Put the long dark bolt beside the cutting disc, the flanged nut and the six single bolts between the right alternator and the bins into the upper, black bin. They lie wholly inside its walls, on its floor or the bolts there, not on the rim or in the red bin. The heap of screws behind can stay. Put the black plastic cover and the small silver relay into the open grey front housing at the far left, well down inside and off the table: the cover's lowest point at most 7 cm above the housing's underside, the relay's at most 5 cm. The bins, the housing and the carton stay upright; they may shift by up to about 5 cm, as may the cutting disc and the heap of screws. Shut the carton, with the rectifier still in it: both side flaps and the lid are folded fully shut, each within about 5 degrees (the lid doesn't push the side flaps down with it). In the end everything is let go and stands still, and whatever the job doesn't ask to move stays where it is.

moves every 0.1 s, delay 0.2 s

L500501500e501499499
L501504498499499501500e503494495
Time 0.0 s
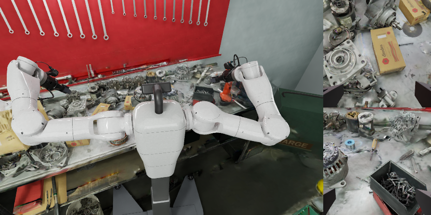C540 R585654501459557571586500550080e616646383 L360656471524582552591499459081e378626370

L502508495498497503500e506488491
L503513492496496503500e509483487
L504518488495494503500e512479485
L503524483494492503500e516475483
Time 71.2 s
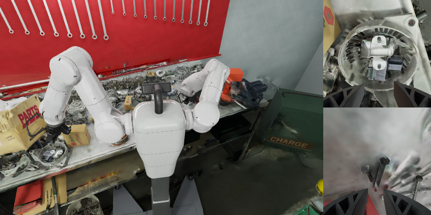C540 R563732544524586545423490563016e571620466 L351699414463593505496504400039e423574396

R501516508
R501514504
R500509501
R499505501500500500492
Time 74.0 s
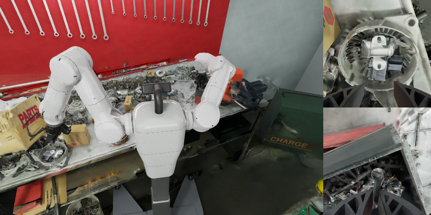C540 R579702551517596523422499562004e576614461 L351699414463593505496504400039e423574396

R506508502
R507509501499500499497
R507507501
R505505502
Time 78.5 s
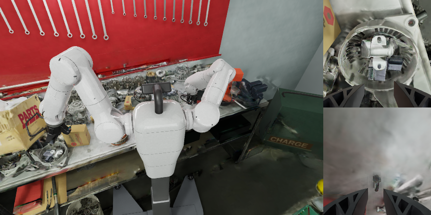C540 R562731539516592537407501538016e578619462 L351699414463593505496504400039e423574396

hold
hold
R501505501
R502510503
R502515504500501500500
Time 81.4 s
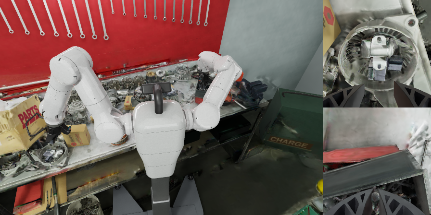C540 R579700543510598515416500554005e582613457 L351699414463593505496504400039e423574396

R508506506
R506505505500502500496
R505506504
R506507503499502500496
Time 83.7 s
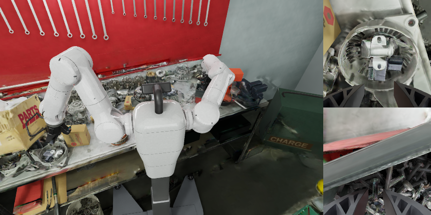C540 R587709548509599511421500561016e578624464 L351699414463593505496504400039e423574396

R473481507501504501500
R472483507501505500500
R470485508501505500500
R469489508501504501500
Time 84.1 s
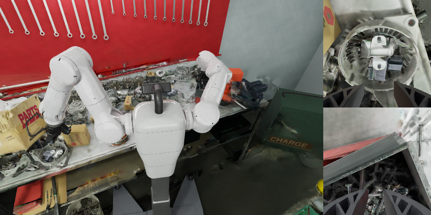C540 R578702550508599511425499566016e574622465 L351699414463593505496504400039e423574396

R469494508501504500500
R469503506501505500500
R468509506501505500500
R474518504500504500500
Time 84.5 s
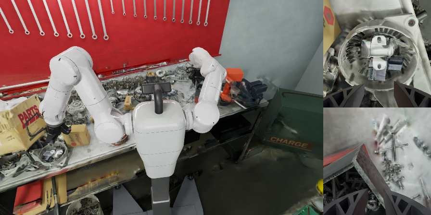C540 R566699553509599512431498572016e567622467 L351699414463593505496504400039e423574396

R478524503500504500500
R485528502501505501500
R489530501501505502500
R494532499501505502500
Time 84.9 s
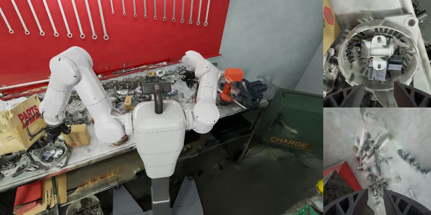C540 R556706555509599512436497577016e562626470 L351699414463593505496504400039e423574396

R496534498501506503500
R499520498500503502500
R502518498500502502500
R501519500501503502500
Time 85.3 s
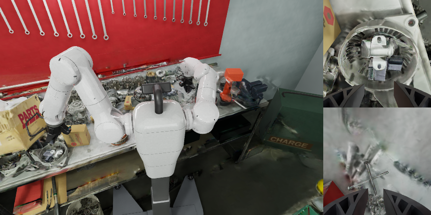C540 R553718555507599513443493582016e561631471 L351699414463593505496504400039e423574396

R503522497500503501500
R501513498
R502510499500501501500
R502510499500502501500
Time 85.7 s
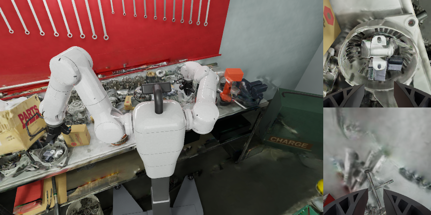C540 R554725555505599514446491583016e562634472 L351699414463593505496504400039e423574396

R503511499
R501508500500501501500
R501507500
R500506500501501501500
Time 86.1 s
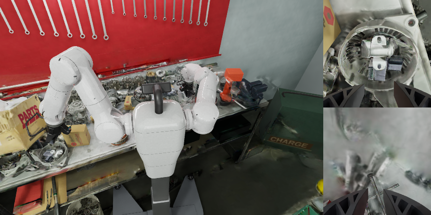C540 R555728554505599514447491585016e562636472 L351699414463593505496504400039e423574396

R501506500
R501506499
R502506499500501500500
R502504500
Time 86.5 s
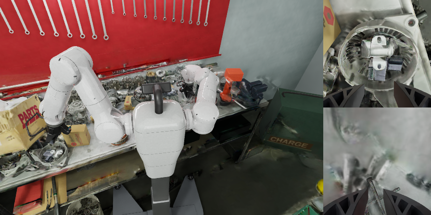C540 R554730554504599515448489585016e563636472 L351699414463593505496504400039e423574396

R501502500
hold
hold
hold
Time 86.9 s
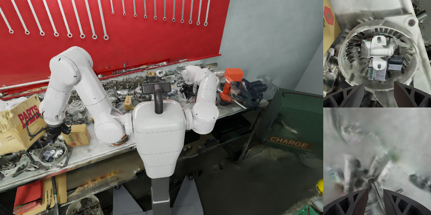C540 R555732554504599515449489585016e562638472 L351699414463593505496504400039e423574396

R500505503
R501510506
R500515505
R499517505
R499513503
R499509501
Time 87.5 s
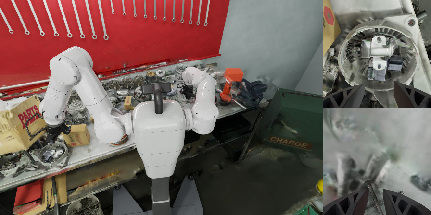C540 R556736556504599515449489586016e560642473 L351699414463593505496504400039e423574396

R499504500500500500491
R498503500500500501491
R498502500500500501489
R499502499500499500493
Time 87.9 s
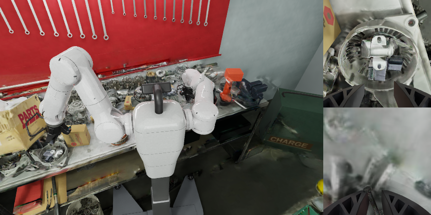C540 R556739556504599515449489586010e558646473 L351699414463593505496504400039e423574396

R499502499499499500494
R499501499499500500494
R499488500500503502494
R498476501501505504494
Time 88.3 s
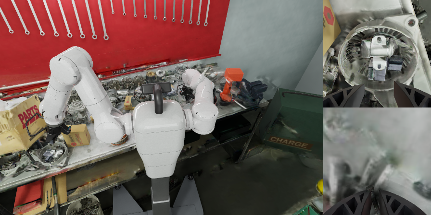C540 R555739557504599515449489585007e558646473 L351699414463593505496504400039e423574396

R499455506502509506494
R499444507502512508494
R500439508504514510494
R502440506504515510494
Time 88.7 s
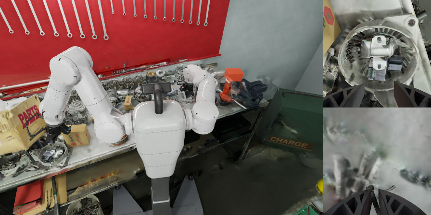C540 R554728557499599515459486590006e562639472 L351699414463593505496504400039e423574396

R506443504502515508494
R508445503502514506494
R517455499501516502494
R524464495499517500494
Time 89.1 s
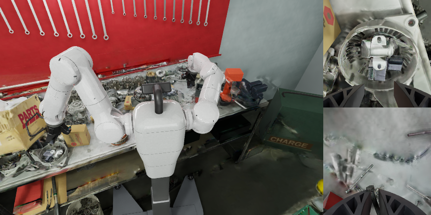C540 R556705558491598520482479596006e569627468 L351699414463593505496504400039e423574396

R528485493498516499494
R530499493499516499494
R526510492498517498494
R521512494497517499494
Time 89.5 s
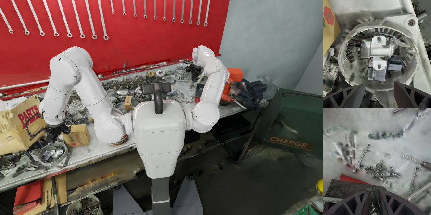C540 R565695556496598520506480598006e573622465 L351699414463593505496504400039e423574396

R517515495497516499494
R518516496498515499494
R513513498498512499494
R512510498498509499494
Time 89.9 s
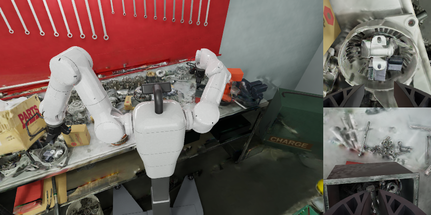C540 R573701553502599517529483594006e574624465 L351699414463593505496504400039e423574396

R508508499499507500494
R507507499500506500494
R506505500500504500494
R504504500499503500494
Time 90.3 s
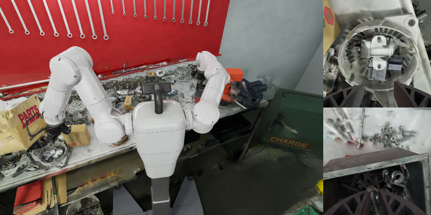C540 R577705552505599514541485590006e574627466 L351699414463593505496504400039e423574396

R504503500500503500494
R503503500500503500494
R504503500500503500494
R504503500500503500494
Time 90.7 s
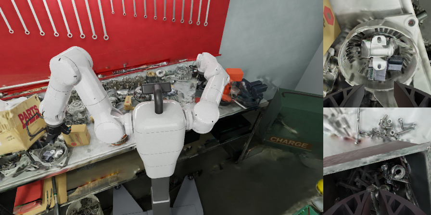C540 R579708552506599513545486588006e574628467 L351699414463593505496504400039e423574396

R502501501
R501499501
R501498501
R500498501
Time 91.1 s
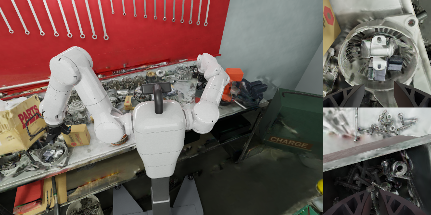C540 R580709551507599512548486587006e574629467 L351699414463593505496504400039e423574396

R501498502
R500498502
hold
hold
hold
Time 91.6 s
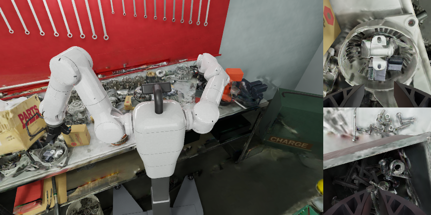C540 R581709552507599513548486587006e574629467 L351699414463593505496504400039e423574396

R500499500500500500514
R500499500500500500511
R493489502500500500508
R486479503
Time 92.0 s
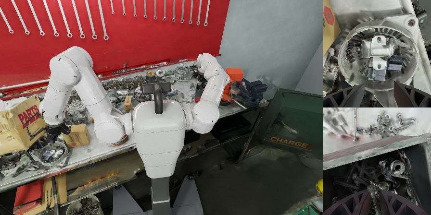C540 R580709552507599512548486587012e574629467 L351699414463593505496504400039e423574396

R478473506
R473475507501499499500
R470487507
R469499507502500499500
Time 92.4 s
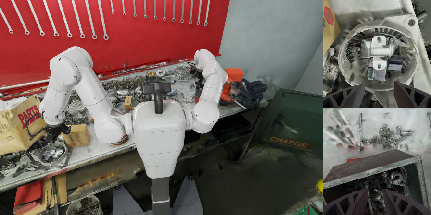C540 R574701553507599512548486587016e571626468 L351699414463593505496504400039e423574396

R474514505
R479525503
R486531502501500500500
R489532503503501501500
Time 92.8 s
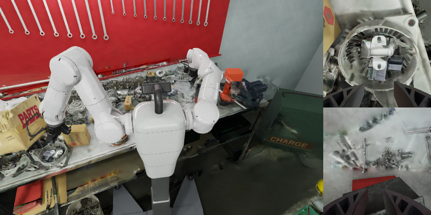C540 R563700556507599515548484586016e565626469 L351699414463593505496504400039e423574396

R492533502502502502500
R495534501502502503500
R497531501503501503500
R499526500
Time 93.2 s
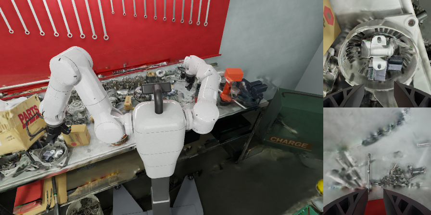C540 R558715557506598518549481585016e565632471 L351699414463593505496504400039e423574396

R499522500501501501500
R500512501
R499509499
R500510500501501501500
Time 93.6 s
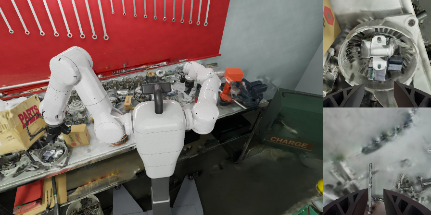C540 R557725558504598521550480584016e566638471 L351699414463593505496504400039e423574396

R501511501
R501509500
R501507500
R499506500501500501500
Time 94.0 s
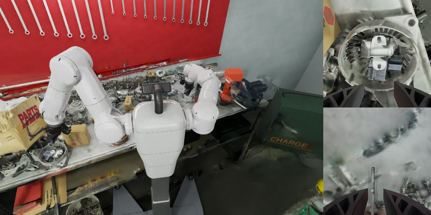C540 R557728558503597522551479583016e566640471 L351699414463593505496504400039e423574396

R499506501
R501507500
R501506500
R500503500
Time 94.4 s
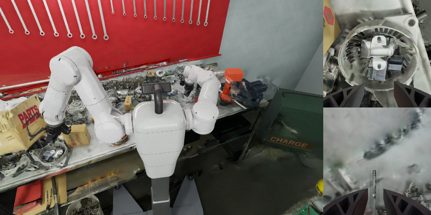C540 R556731558502597523552479583016e566641471 L351699414463593505496504400039e423574396

hold
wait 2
R500505502
R499509505
R499514504
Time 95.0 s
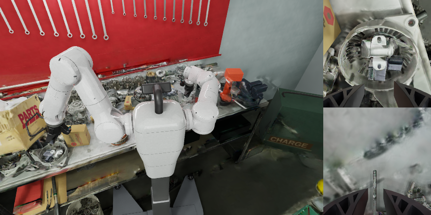C540 R557732559502597523552479583016e566643471 L351699414463593505496504400039e423574396

R500516503
R500514501
R500509500
R500505500500500500491
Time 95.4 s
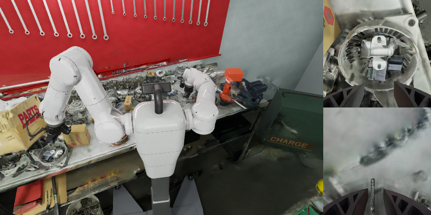C540 R556738560502597523552479583016e562648472 L351699414463593505496504400039e423574396

R500503500500500500491
R500503499500500500488
R500502499500500500494
R500502498
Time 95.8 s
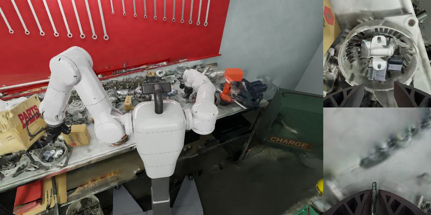C540 R556739561502597523552479583005e561649472 L351699414463593505496504400039e423574396

R500502498
R497490498
R494479497499499501497
R491460499500498501497
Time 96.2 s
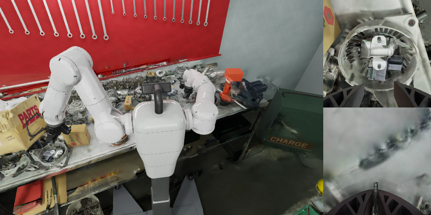C540 R556739560502597523552479583003e561648472 L351699414463593505496504400039e423574396

R491450498501498500497
R491445498501497501497
R493445497501497501497
R500445496501498501497
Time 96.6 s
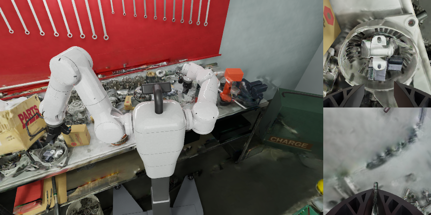C540 R552726559501597523550480584003e565639471 L351699414463593505496504400039e423574396

R503445495501497501497
R516455495501497501497
R523465494
R532481493500499500497
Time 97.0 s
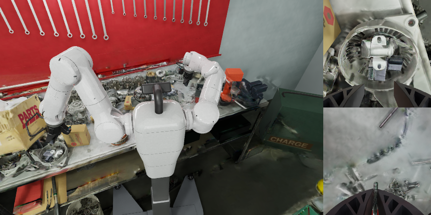C540 R551702557497597524546480587003e570625467 L351699414463593505496504400039e423574396

R532491494500498501497
R534501494
R533504494500499501497
R531510494499498501497
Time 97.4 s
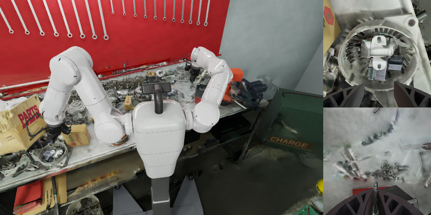C540 R563695555496597524544481588003e577621463 L351699414463593505496504400039e423574396

R530514495498498501497
R527517496498499500497
R523516497498499500497
R517513498
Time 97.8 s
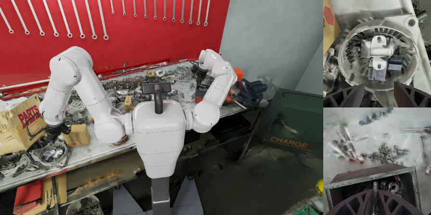C540 R574699553493597522541483590003e582623461 L351699414463593505496504400039e423574396

R511508499
R509506499499500499497
R509507500
R509507500
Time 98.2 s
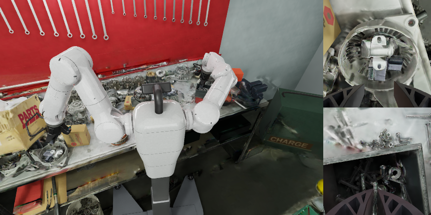C540 R580704552493598520540485590003e583626462 L351699414463593505496504400039e423574396

R507506499499499500497
R506504499
R505504500
R505504500
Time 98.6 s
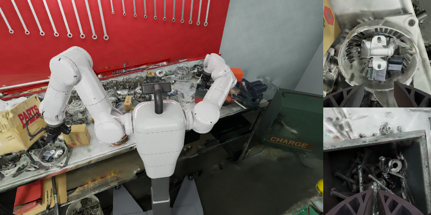C540 R582707551492598519539486591003e583628462 L351699414463593505496504400039e423574396

R505504500
R505503500
R504502500
R502501500
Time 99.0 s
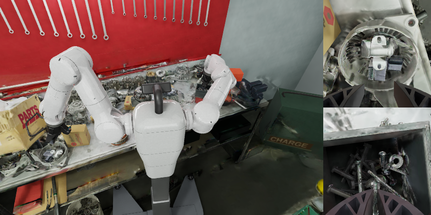C540 R584708551493598518538486591003e583629463 L351699414463593505496504400039e423574396

hold
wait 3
R501499500500500500514
R501499500499500500514
R492493499499499501511
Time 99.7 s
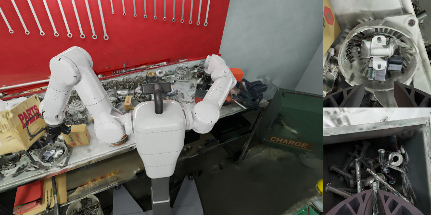C540 R584709551493598519539486591003e583629463 L351699414463593505496504400039e423574396

R481487499
R473481499500499502500
R470479498
R469480497500498502500
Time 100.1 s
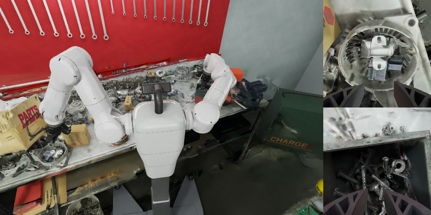C540 R580706551492598518539487591017e582627462 L351699414463593505496504400039e423574396

R467481496500497502500
R467484495
R466485494500498502500
R466487493499498502500
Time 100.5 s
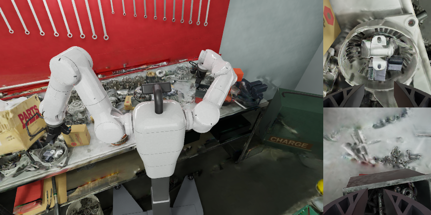C540 R568699549489598517538488592017e581622461 L351699414463593505496504400039e423574396

R466487493
R465488492500498502500
R465489491500498502500
R466491491500498502500
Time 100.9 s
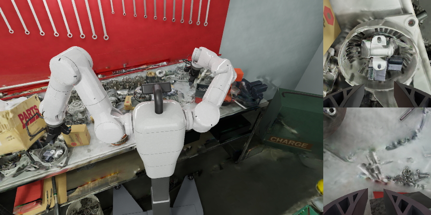C540 R557695547488598516537489592017e580619461 L351699414463593505496504400039e423574396

R465492491500498502500
R466493490500498503500
R465493490501498503500
R466494489501498502500
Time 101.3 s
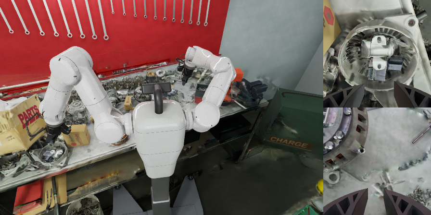C540 R542691543484597516535491593017e579616460 L351699414463593505496504400039e423574396

R465494488500498502500
R465495489500498503500
R465495489501498503500
R466497488
